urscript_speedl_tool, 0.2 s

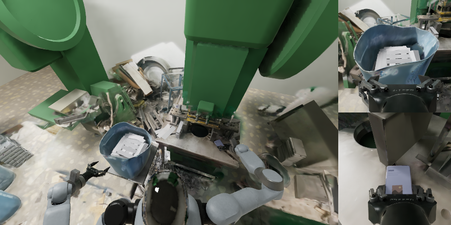R 488 1219 651, -21 79 57, 94 0 34, 70. L -483 956 373, 29 60 75, 93 2 -38, 102. Camera 1238, -1 74 67, 100 2 0

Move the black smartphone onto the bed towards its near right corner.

speedl(in_tool([0.023, -0.002, -0.036, 0.00, 0.00, 0.00]), a=5) # right
rq_move(123) # right
speedl(in_tool([0.000, 0.000, 0.000, 0.00, 0.00, 0.00]), a=5) # left
rq_move(0) # left
